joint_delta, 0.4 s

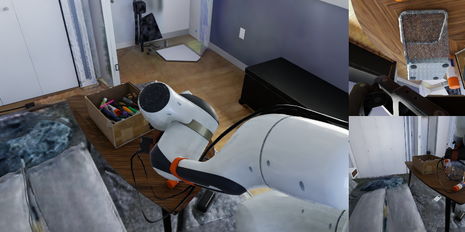R joints -17 -48 35 -160 -10 137 72, 397 19 135, 37 -46 -81, 78 62 1, 88. Camera -141 433 739, 63 -47 -62, -59 -80 1

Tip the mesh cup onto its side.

R492514505506483512497500
